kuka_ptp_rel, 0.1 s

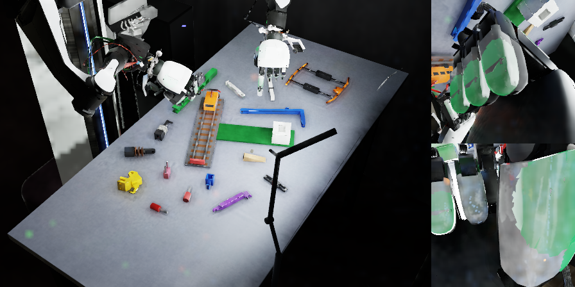R joints -39 -105 35 73 92 -125, 224 94 54, -4 68 -73, -100 -7 -1, 41, tips 34 104 73, 35 39 79, 22 75 8, 38 73 -4, 53 71 -16. L joints 40 -51 84 82 -48 -10, 397 282 73, -51 -13 -85, 55 -81 -21, 95, tips 20 -133 80, 21 -12 85, 19 -74 16, 36 -73 4, 52 -73 -7. Camera 999 -866 1044, -40 59 -70, 83 56 0

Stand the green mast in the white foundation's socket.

R: PTP_REL {A1 -0.16, A2 -0.60, A3 0.35, A4 0.04, A5 0.32, A6 -0.17}
R: GRIP(37.5)
